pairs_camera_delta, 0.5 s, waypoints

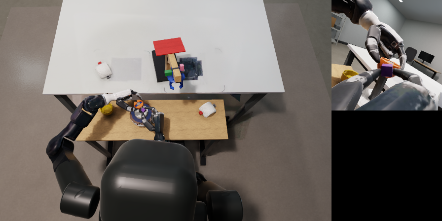R -106 -2 1064, -78 -61 10, 60 -79 -15, 15, tips -1 94 167, 6 134 172, -6 102 117, -26 105 118, -44 107 116. L -132 -30 1072, 79 49 36, 37 -86 35, 46, tips -6 73 182, -5 140 187, 9 98 122, 27 101 123, 45 104 119. Camera 1085, 0 -37 -93

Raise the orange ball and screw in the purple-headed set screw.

R: position x=+0 y=-5 z=+0 rotation rx=+14.1 ry=+14.8 rz=-7.0 grip=-15 thumb thumb_x=+0 thumb_y=-1 thumb_z=+0 index index_x=+0 index_y=-1 index_z=+0 ring ring_x=+0 ring_y=+0 ring_z=+0 little little_x=+0 little_y=+0 little_z=+0 | L: position x=+0 y=-1 z=+0 grip=-16 thumb thumb_x=+0 thumb_y=+0 thumb_z=+0 index index_x=+0 index_y=+0 index_z=+0
